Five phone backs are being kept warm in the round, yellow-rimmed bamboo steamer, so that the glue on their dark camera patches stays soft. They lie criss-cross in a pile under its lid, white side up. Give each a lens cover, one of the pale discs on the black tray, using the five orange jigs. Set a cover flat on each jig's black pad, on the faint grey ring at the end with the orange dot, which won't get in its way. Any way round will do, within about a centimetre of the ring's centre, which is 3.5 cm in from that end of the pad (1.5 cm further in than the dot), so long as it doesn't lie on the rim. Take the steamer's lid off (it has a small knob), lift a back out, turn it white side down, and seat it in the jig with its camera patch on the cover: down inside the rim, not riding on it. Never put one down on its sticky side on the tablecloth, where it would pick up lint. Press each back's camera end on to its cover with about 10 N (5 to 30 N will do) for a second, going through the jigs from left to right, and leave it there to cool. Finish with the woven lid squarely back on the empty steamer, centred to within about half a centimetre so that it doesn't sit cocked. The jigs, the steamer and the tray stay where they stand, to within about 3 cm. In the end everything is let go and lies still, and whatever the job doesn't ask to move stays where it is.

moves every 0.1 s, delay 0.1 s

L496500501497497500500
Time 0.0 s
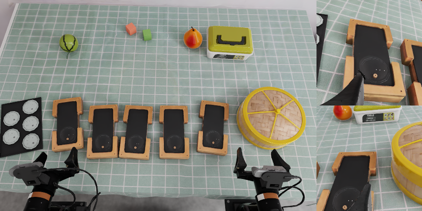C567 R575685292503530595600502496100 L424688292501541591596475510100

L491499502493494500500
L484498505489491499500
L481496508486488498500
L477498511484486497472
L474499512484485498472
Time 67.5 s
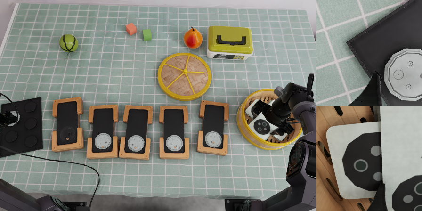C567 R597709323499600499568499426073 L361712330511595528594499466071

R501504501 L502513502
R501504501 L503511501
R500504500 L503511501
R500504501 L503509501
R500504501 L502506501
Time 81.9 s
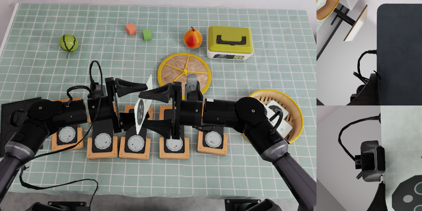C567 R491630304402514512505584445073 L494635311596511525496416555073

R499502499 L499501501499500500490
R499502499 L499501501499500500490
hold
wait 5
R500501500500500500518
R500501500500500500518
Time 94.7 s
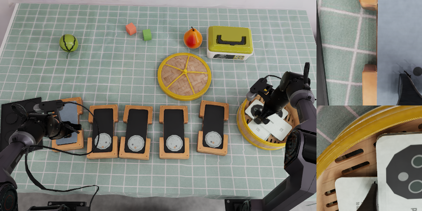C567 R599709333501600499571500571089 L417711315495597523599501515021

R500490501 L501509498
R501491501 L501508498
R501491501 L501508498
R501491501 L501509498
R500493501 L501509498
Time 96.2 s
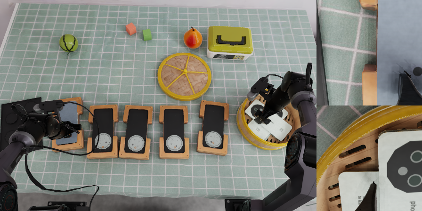C567 R598707333501600501570499572090 L417711315495597523599501516021

R500510500 L501508498
R500512501 L501509498
R500514500 L501509498
R500512500 L501509498
R500510500 L501508498
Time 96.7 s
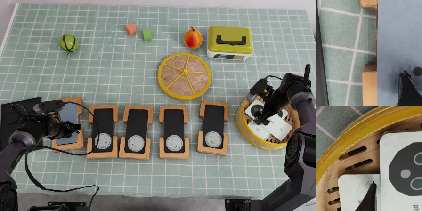C567 R598709333501600501570498572090 L417711315495597523599501516021

R500507500 L501508498
R499507500 L501509498
R499507500 L501509497
R499507500 L501508497
R500505500499500500472 L501508498
R500503500499500500472 L501509498
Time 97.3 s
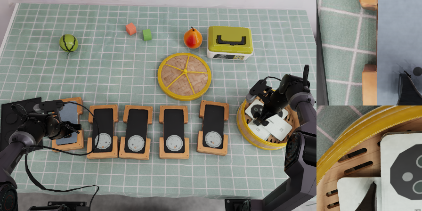C567 R598710332501600501570499572079 L417711315495597523599501516021

R501503501499500500484 L501509497
R501502501500500500490 L501509498
R501502501500500500490 L501509497
R501502501500500500490 L501509497
R501502501 L501508498
R501502501 L501509498
R501502501 L501509498
R501502501 L501508497
R501502501 L501509497
R501502501 L501509498
R501502501 L501509498
R501502501 L501509498
R501502501 L501509497
R501502501 L501508497
R501493501501500499490 L501500498
R501485501503500499490 L501492498
R501473501506500498490 L506481497499498497500
R500460502508500497490 L511470496499497495500
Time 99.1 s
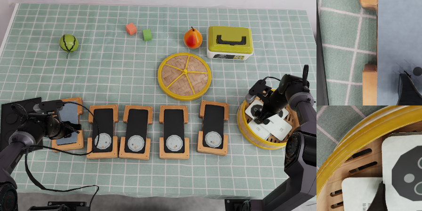C567 R598709333501600502570498572073 L417710315495597523599501516021

R495452501510499498490 L523466497501493489500
R490450499511497500490 L533468498502490485500
R478456496511493503490 L540471498501489482500
R467463494511490506490 L542471498500488481500
R460469492510487508490 L543471497500488480540
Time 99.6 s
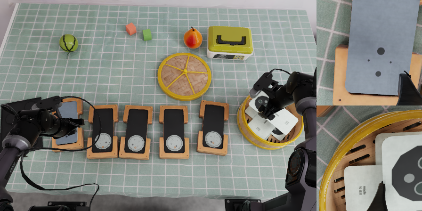C567 R594693334500598517566487574073 L428700313510597522594484529021

R458472490509486509490 L543470497500489480540
R458472489509486509490 L543469496499490480540
R458471489510486509490 L542468495499491480540
R458471487510486509490 L542468495498492480527
R458471487510486509490 L542467494498492480511
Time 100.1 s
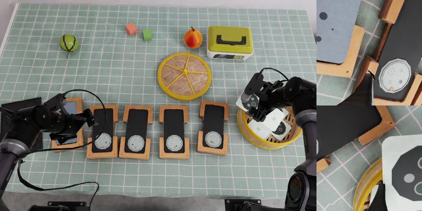C567 R578685331485595529554484583073 L444690312531592523582462543093

R458471486510487509490 L542466494497493480500
R458471484510487509490 L541465493497494480500
R459471483510486509490 L541465492497495480500
R459471482510486509490 L540464492496495479500
R459471481510486509490 L540463491496496479500
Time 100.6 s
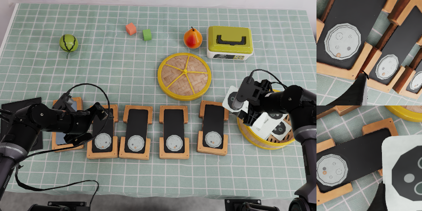C567 R563675328469587538542477588073 L459679310551583523564445553094

R459471480510486509490 L539462490496497479500
R460470479510486509490 L539461489495498480500
R461470478510486510490 L538460488495498480500
R462470477510487510490 L537460487495499480500
R462470476510487510490 L536459487495500479500
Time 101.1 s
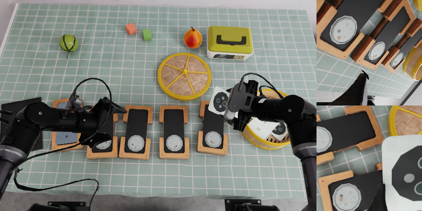C567 R549666322453577543530469590073 L473667307569569521545436562094

R462470475510486510490 L535458486494501479500
R463469474510486510490 L535457485494502479500
R464469473511487510490 L534456484494502479500
R464469472511487510490 L533456483494503480500
R465468472511487511490 L532455482493503480500
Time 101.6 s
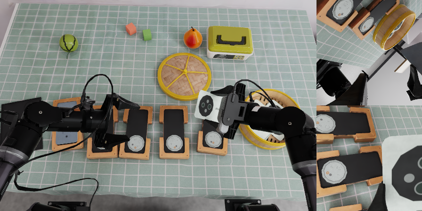C567 R536657316438566543521461590073 L485656304584552517528433568094

R467467473511488511490 L531454482493504479500
R468467473511488511490 L528454481493505480500
R469467472512488511490 L526455481494505480500
R470467471512489512490 L522461483495505483500
R471466470512489512490 L518467484495505486500
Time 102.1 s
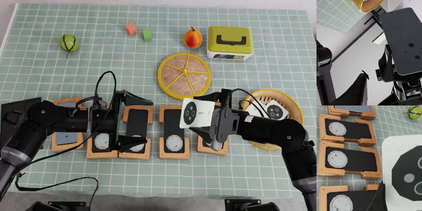C567 R522646306422549539512450586073 L497640299595530510512435575094

R473466470511489512490 L512476488497504491500
R476468472510490512490 L507484491499504494500
R483474477508493509490 L504490493500503497500
R486477479507494508490 L503492493500503498500
R489480481507494507490 L503492494501503498500
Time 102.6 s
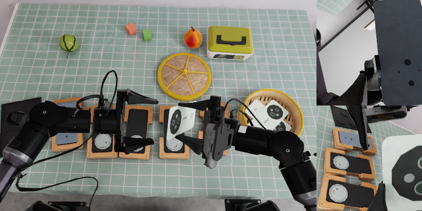C567 R512637298413535535509443581073 L499636297597524508509437577094

R490481482506495507490 L503492494501503498500
R491482484506495507490 L502494494500503498500
R494484486505496506490 L501496496
R495486487504497505490 L501498498
R496487487504497504490
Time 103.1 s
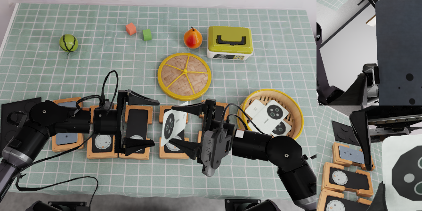C567 R508633295409528532509439579073 L500634296597522506510436577094

R496487487504497504490
R496487487504497504490
R497487487504497504490
R499488489503498504490
R500490491502498503490
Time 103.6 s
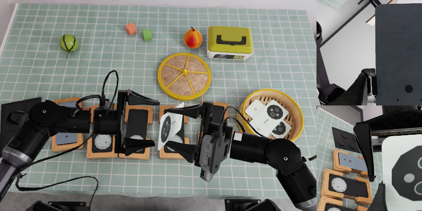C567 R507631292408525530508437577073 L500634296597522505510436577094

R501492492502499503490
R501493492502499502490
R501493493502499502490
R501492493502499502490
R501493494
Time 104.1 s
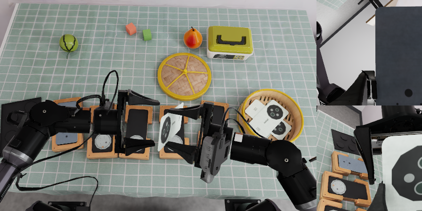C567 R507630292408523530509437577073 L500634296597522505510436577094

R500496496
R500498497
hold
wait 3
L506500500
L512500501500500498500
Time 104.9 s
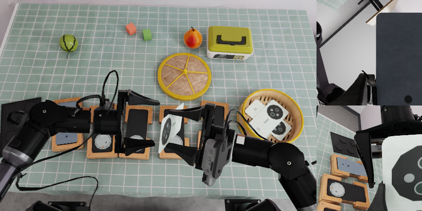C567 R507629291407522530510436576073 L500634295597522505511436576094

L517500502499500497500
L517500504499500497500
L513501504
L511500503500500498500
L509500503
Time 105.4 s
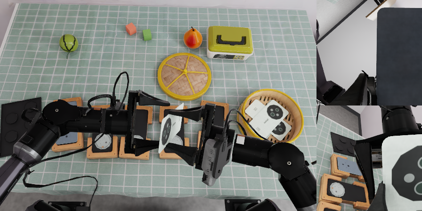C567 R507629291407522530510436576073 L506634295598519503510437577094

L507500503
L506500503
L507501503
L508501503
L508501503
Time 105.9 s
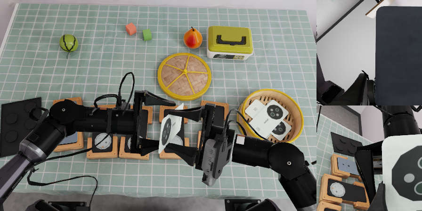C567 R507629291407522530509436576073 L509635295598518502510437577094

L505501503
L503500502
L501500502
L500500502
L500500502
